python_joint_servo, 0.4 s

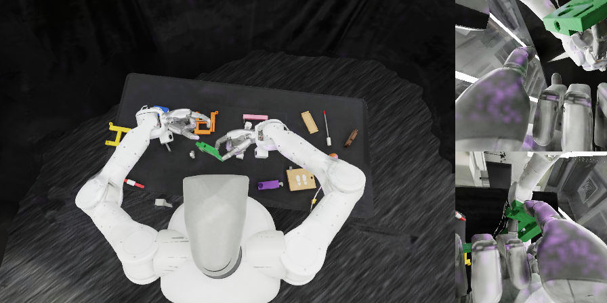R joints 73 -40 -5 85 -31 41 13, 339 10 269, -79 61 2, -50 -67 55, 21, tips -43 -81 197, -42 -110 198, -24 -78 98, -3 -82 92, 18 -87 80. L joints 56 -48 27 80 -49 47 29, 412 80 330, -63 -77 1, 77 -63 -13, 46, tips -48 66 199, -49 123 200, -25 75 101, -5 78 96, 15 80 86. Camera 42 -27 1288, 30 1 -96, 2 -100 -1
right.servo_j([1.275, -0.697, -0.087, 1.476, -0.535, 0.719, 0.226])
right.gripper.move(0.021)
right.move_thumb(-0.043, -0.081, 0.197)
right.move_index(-0.042, -0.110, 0.198)
right.move_middle(-0.024, -0.078, 0.098)
right.move_ring(-0.003, -0.082, 0.092)
right.move_little(0.018, -0.087, 0.080)
left.servo_j([0.978, -0.846, 0.478, 1.399, -0.858, 0.815, 0.502])
left.gripper.move(0.046)
left.move_thumb(-0.048, 0.066, 0.199)
left.move_index(-0.049, 0.123, 0.200)
left.move_middle(-0.025, 0.075, 0.101)
left.move_ring(-0.005, 0.078, 0.096)
left.move_little(0.015, 0.080, 0.086)

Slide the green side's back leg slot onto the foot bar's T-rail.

right.servo_j([1.284, -0.742, -0.096, 1.519, -0.388, 0.719, 0.154])
right.gripper.move(0.000)
left.servo_j([0.954, -0.837, 0.516, 1.398, -0.869, 0.829, 0.488])
left.gripper.move(0.045)
